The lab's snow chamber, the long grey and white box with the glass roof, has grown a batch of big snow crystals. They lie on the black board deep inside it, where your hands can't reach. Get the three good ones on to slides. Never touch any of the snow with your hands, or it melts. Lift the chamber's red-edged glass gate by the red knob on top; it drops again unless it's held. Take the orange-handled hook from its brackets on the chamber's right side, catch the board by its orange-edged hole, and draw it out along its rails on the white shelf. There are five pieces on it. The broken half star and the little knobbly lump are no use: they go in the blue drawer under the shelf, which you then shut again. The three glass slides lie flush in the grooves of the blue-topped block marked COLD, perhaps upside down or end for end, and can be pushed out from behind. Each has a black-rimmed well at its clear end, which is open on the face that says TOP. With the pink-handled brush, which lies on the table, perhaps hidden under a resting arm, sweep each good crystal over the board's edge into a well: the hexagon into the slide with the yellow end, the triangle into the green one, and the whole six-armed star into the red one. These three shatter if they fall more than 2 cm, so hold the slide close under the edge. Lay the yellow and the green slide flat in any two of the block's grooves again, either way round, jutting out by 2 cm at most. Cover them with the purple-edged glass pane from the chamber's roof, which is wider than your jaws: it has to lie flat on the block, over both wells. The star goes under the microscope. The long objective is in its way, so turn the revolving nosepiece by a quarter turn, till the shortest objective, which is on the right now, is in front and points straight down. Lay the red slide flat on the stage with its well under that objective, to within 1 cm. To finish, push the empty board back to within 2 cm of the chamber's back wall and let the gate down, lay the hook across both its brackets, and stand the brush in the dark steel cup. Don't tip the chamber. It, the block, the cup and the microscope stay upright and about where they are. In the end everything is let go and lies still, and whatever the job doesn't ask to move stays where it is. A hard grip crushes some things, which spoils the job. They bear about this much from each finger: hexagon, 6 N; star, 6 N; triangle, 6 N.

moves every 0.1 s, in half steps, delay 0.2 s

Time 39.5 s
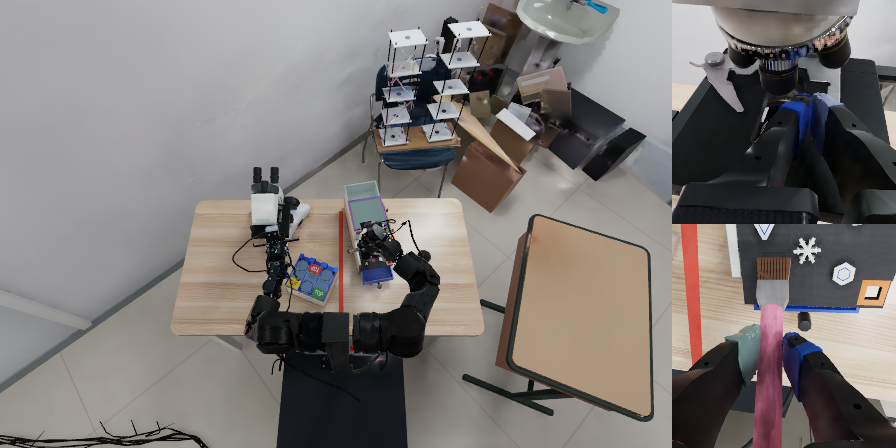C562 R520797370500600498598501520013e557747329 L435785404488509599599501512000e432768301

R504522495 L514486455510512497500
R502516494 L517488478505508496500
R501508496 L513490493504506498500
R502506497 L517492501504506498500
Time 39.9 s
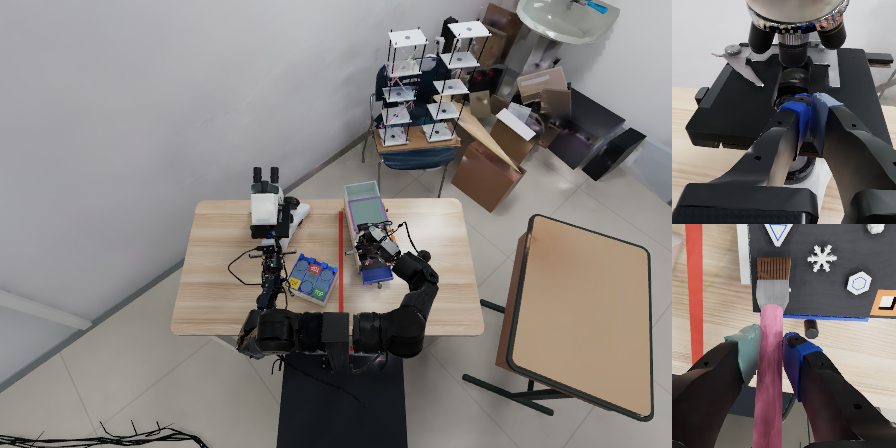C562 R521800370500600499598500520013e556747329 L434784395493505600600502507000e428767293

R502506497e504494501 L514494501
R501506498e504494501 L514494501
R502506497 L514494501
R502506497 L512496501
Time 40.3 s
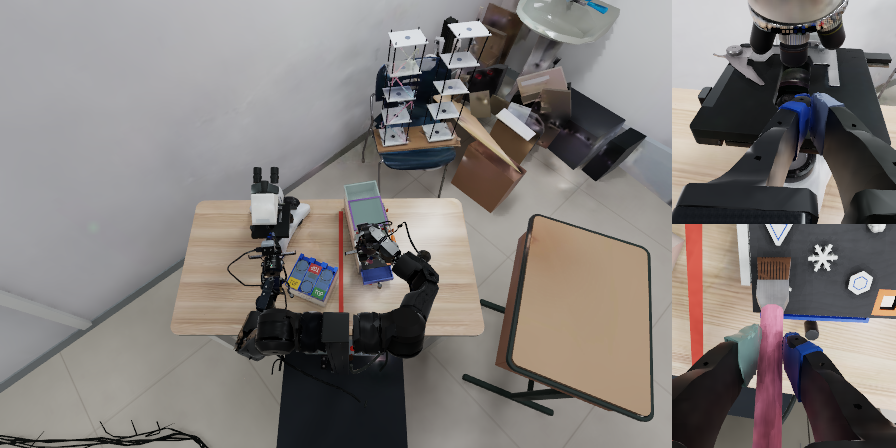C562 R520800370500600499598500520013e556747329 L435784395493504600600501507000e428767292

R502504497 L509496502
R501504496 L504496501
R502504497
R502504497
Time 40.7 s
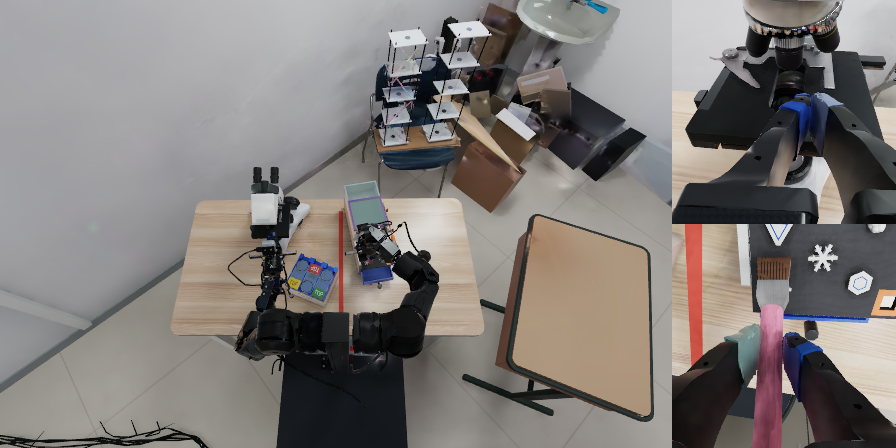C562 R520800370500600499598500520013e557747329 L435783395494503600600501506000e428767292

R502504497
R502504497
R506504482 L513504490489504501500
R511504466 L523506480478510503500
R514504455 L539516467461518508500
R516504454 L548528461450522509500
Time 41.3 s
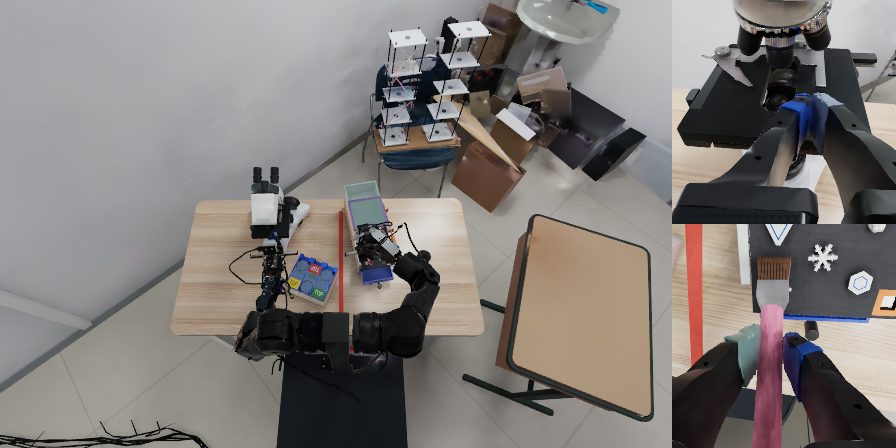C562 R521800367500600501598500520013e559747327 L439784392499514599600502500000e425765291

R514502453 L557536463447526509500
R514502455e533490480 L557544469447526509500
R513482477e526478495 L556548477449526511500
R514460495 L555548485450526509500
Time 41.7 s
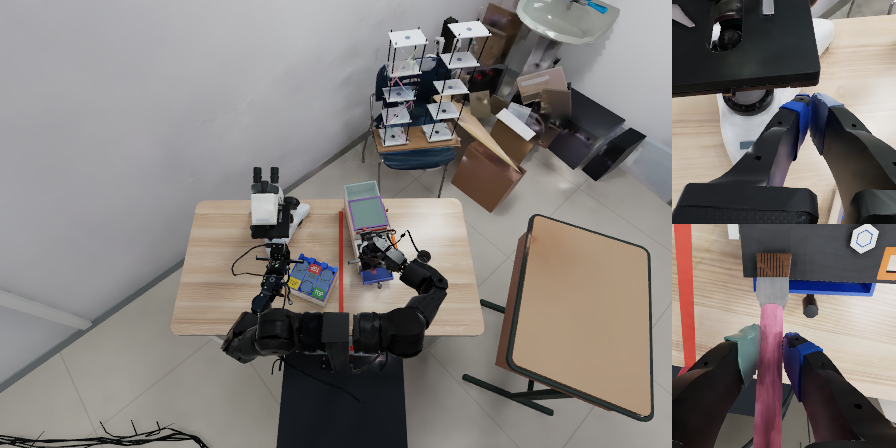C562 R523800361500600501598500519013e563747325 L448792385511547587599506484000e420761293

R536460535503502500490 L553552488449524511500
R558470563506504502490 L549554490449524511500
R576480572504510501490 L543544493459520506500
R576480572504510501490 L528532496469514507500
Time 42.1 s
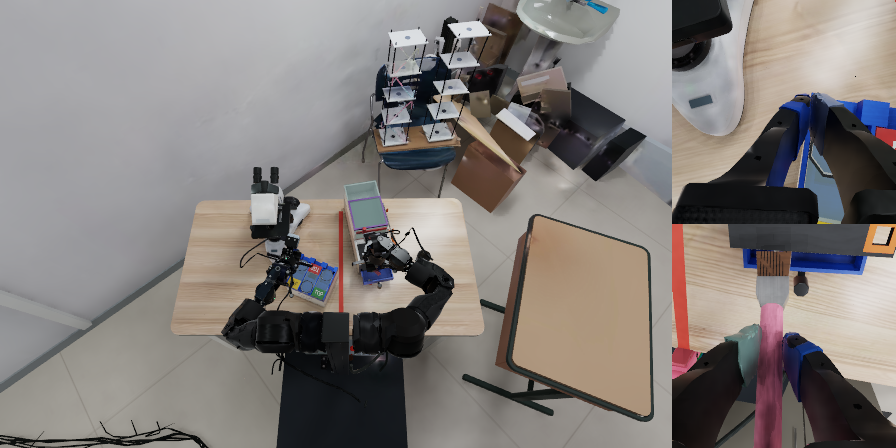C562 R530796362501600497598500520013e566743324 L459803382521577561593503464000e421761302

R557482560504508501490e503470515 L512518497482506504500
R543482549504506501490e501472516 L504506501
R524486528
R508488516
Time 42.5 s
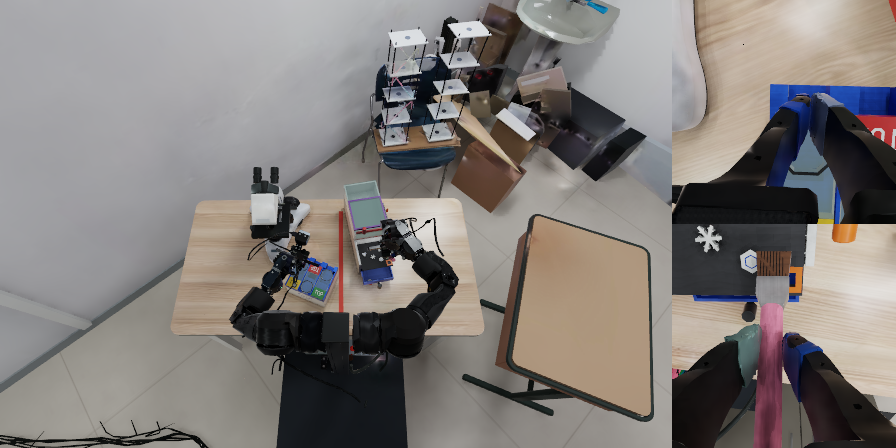C562 R542795373501600497599500515013e567740326 L463807381522584549591500458000e424761309

R497492508
R497492508
R497492508
R497492508
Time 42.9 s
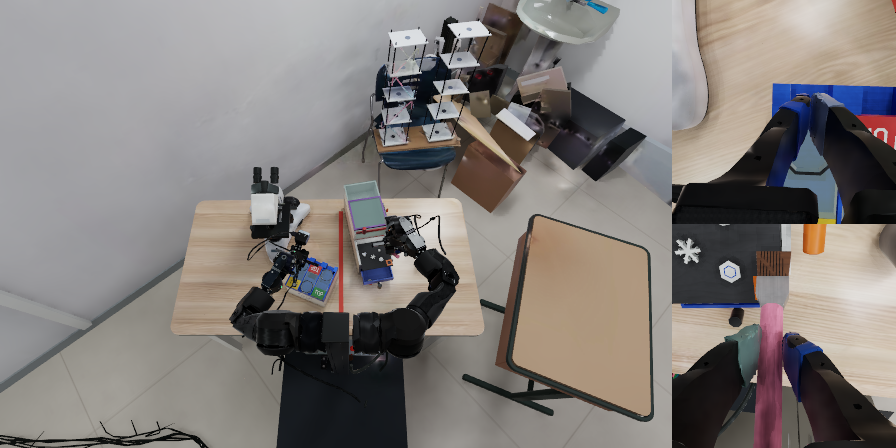C562 R544794374501600498599499514013e568739326 L462807381522585549591500459000e424761309

R498494506
R498496503
hold
hold
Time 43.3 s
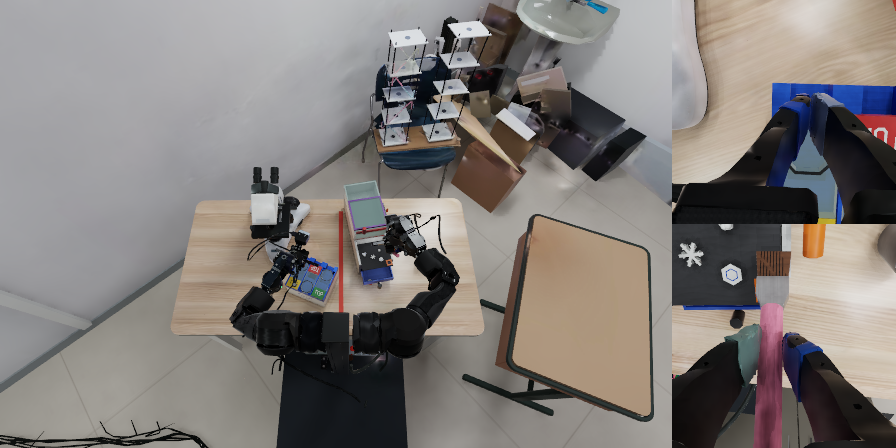C562 R544794375501600499599499514013e568738326 L462807381522585548591500459000e424761309

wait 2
L507520508
L513540515
L510546510
L501542506
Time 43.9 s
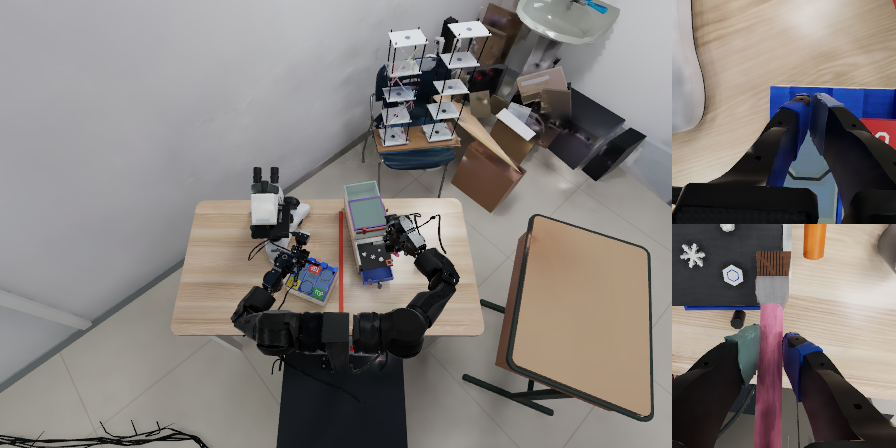C562 R544793375501600499599499514013e568738326 L464811383522585548591500458000e426762310

L489524489
L485510471
L483500464
L479502461
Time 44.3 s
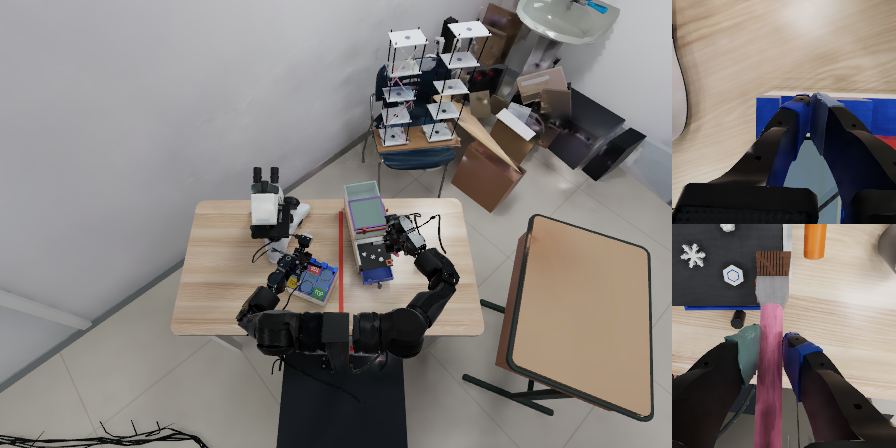C562 R544793375501600499599499514013e568738327 L464816381523585548591500458000e427763309

L479504461
L478502463
L486502476
L491502488
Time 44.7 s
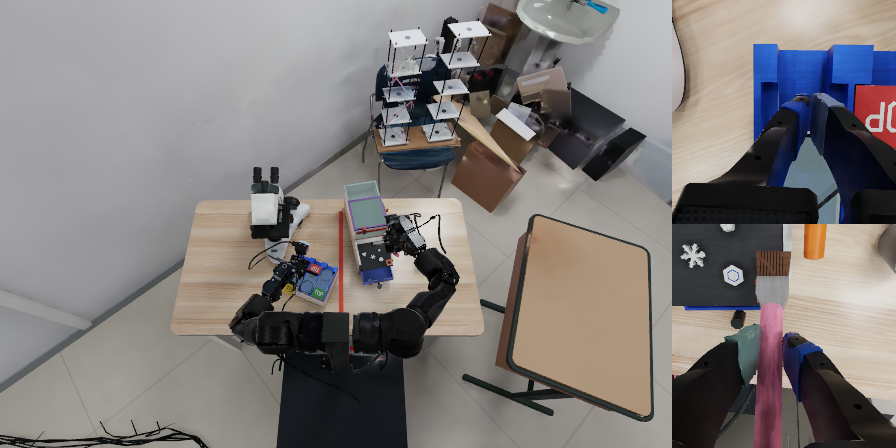C562 R544793375501600499599499514013e568738327 L461816374523584548590499457000e423762304

L496486499
L494470501
L487460487506500499514
L482456474510500497511
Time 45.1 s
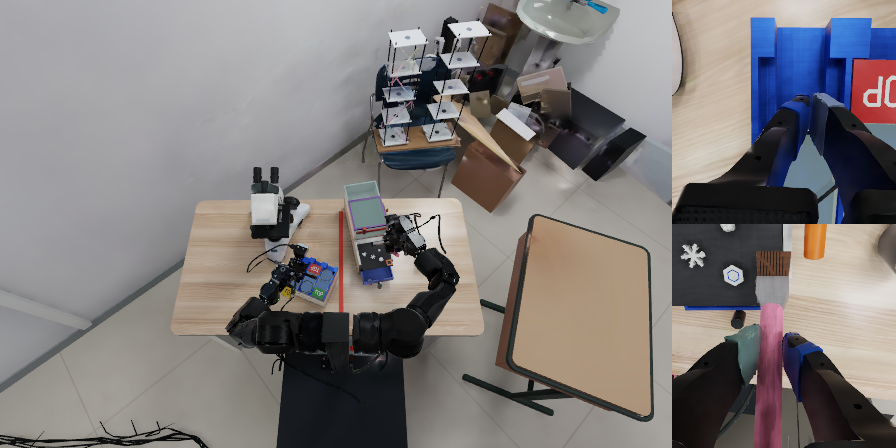C562 R544793375501600499599499514013e568738327 L461814372523585547591499457000e420761300

L468476440514498495529
L463488423518498494522
L457502408514500495534
L459498412515500494523
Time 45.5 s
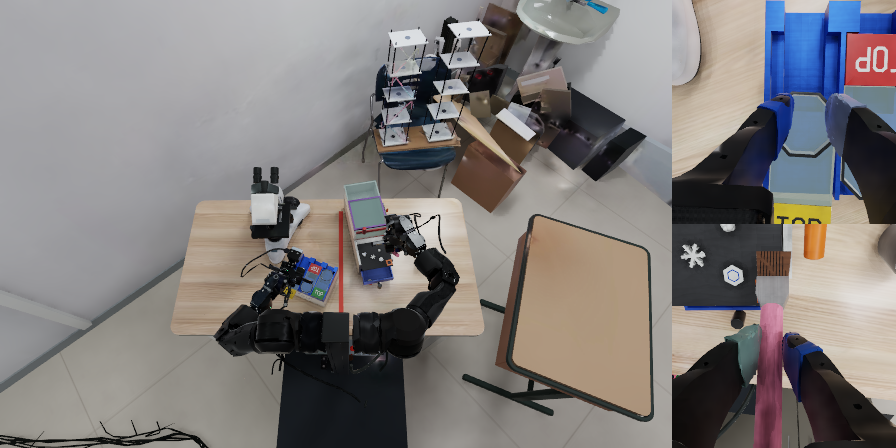C562 R544793375501600499599499514013e568738327 L455808363526579555591500458031e414754291

L459506412522500492525e476432426
L459516412527500488515e491446430
L466528426524500488508
L471532447523498490500
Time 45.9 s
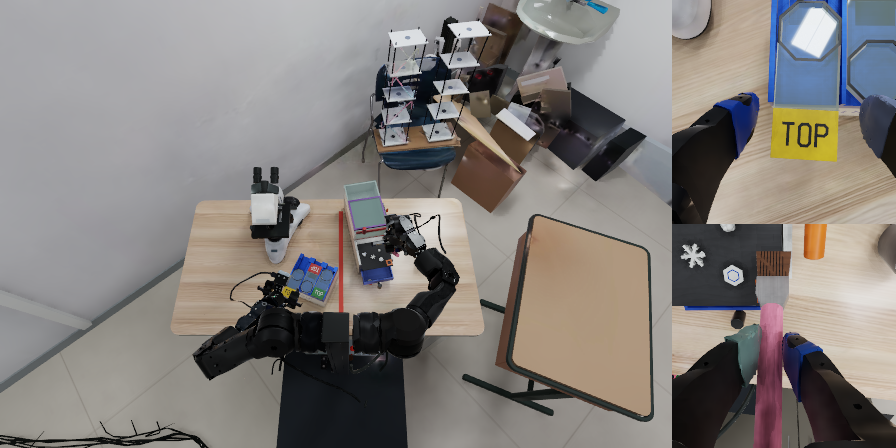C562 R544793375501600499599499514013e568738327 L449808347532566568591500457065e408743278

L485518473515498494500
L492512484
hold
hold
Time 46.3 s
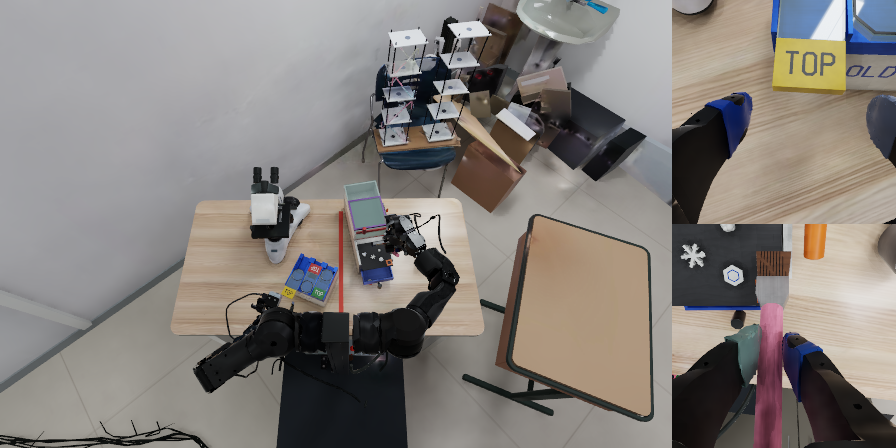C562 R544793375501600499599499514013e568738327 L445813340534558574591500459066e410742271

hold
L505508514
L510518526
L514524534
L515524532
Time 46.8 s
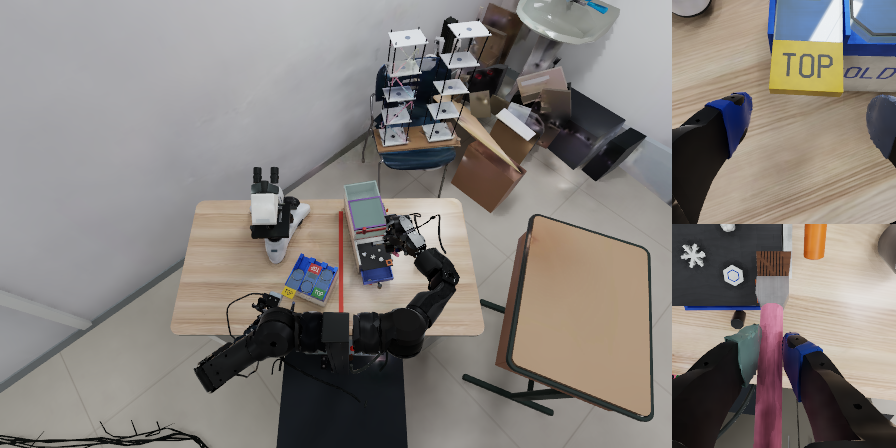C562 R544793375501600499599499514013e568738327 L446814343534557575591500458066e411745272

L510514520500500500490
L502504507500500500490
L499502502500500500494
hold
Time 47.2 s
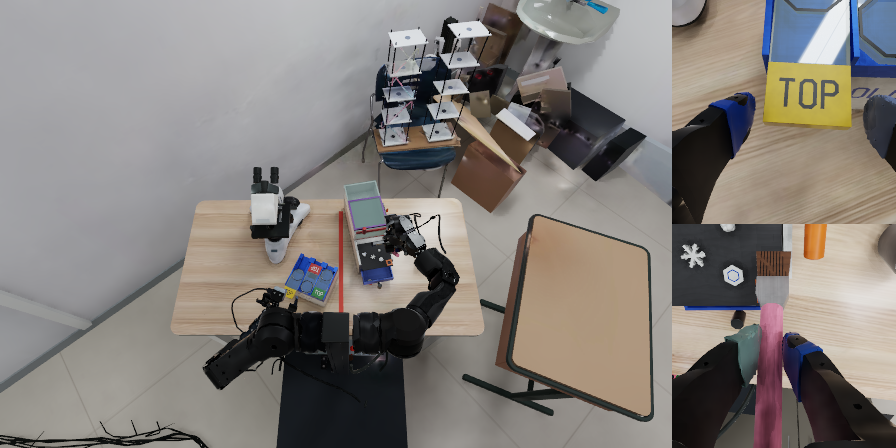C562 R544793375501600499599499514013e568738327 L448817347534557575591500458057e413749273

hold
hold
L500500500500500500460
L500500500500500500460
